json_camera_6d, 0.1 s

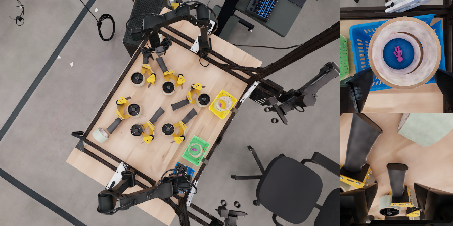R -67 -348 1026, 13 38 91, 90 -42 4, 67. L 43 378 973, 25 25 94, -54 84 -8, 78. Camera 1090, 0 -8 -100
{"right": {"position": [-0.067, -0.348, 1.026], "rotation": [-0.405, -0.821, 0.403, 0.904, -0.425, 0.045], "gripper": 0.067}, "left": {"position": [0.043, 0.378, 0.973], "rotation": [0.804, 0.484, -0.345, -0.538, 0.839, -0.078], "gripper": 0.078}}

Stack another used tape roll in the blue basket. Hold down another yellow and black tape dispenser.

{"right": {"position": [-0.067, -0.348, 1.026], "rotation": [-0.405, -0.821, 0.403, 0.905, -0.424, 0.045], "gripper": 0.067}, "left": {"position": [0.043, 0.376, 0.973], "rotation": [0.805, 0.485, -0.342, -0.538, 0.840, -0.074], "gripper": 0.038}}
